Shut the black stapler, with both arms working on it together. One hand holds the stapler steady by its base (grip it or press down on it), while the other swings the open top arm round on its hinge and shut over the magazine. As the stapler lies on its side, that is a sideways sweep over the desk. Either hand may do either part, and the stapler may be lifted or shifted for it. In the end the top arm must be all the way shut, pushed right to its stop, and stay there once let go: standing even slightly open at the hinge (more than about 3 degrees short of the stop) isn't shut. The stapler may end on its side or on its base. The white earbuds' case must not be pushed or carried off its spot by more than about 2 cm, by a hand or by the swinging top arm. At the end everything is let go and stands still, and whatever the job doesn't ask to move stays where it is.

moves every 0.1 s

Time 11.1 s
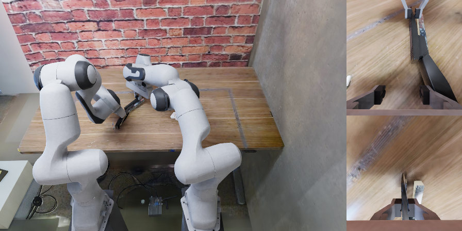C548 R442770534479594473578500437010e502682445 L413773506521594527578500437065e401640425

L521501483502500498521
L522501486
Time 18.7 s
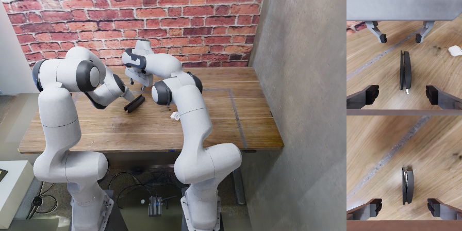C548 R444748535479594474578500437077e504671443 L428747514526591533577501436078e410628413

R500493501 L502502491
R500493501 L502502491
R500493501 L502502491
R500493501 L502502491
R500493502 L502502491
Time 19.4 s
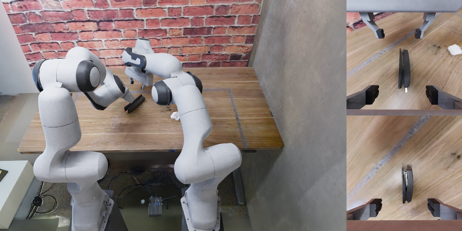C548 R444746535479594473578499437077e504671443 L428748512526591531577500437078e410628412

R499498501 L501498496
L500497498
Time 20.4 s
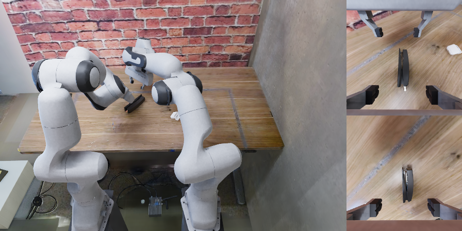C548 R444746535478594473577500437077e504671443 L428747511526591531578500437078e410627411

hold
hold
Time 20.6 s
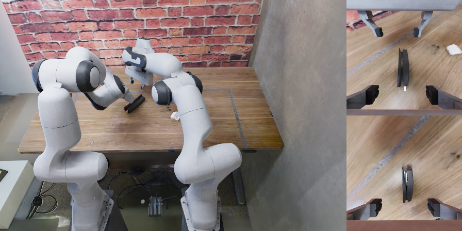C548 R444746535478594473577500437077e504671443 L428747511526591531578500437078e410627411

hold
hold
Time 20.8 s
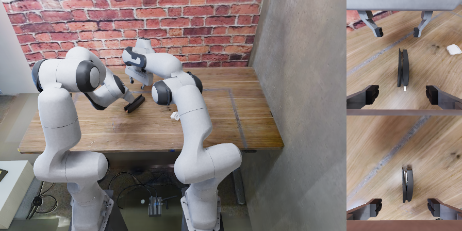C548 R444746535478594473577500437077e504671443 L428747511526591531578500437078e410627411

hold
hold
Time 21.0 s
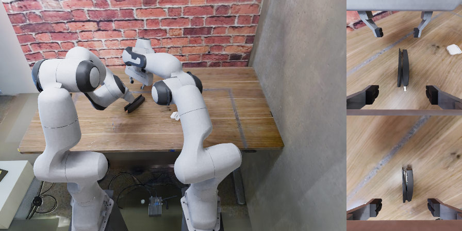C548 R444746535479594473577499437077e504671443 L428747511526591531578500437078e410627411

hold
hold
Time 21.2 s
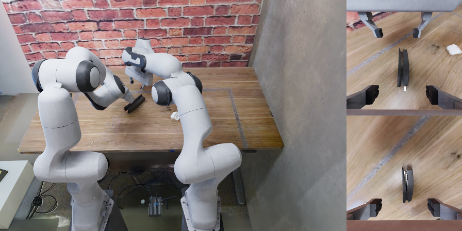C548 R443746535479594473577499437077e504671443 L428747511526591531578500437078e410627411

done
